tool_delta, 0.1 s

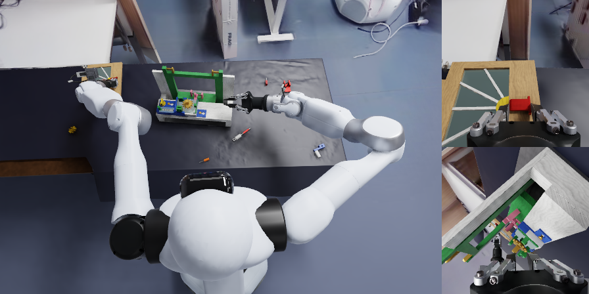R 6 997 563, -92 33 22, 7 68 -73, 19. L -551 1109 754, -6 71 70, 100 0 9, 34. Camera 1167, -1 94 34, 100 1 0

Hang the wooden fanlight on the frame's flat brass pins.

R500500500500500500501 L504500499500501500466
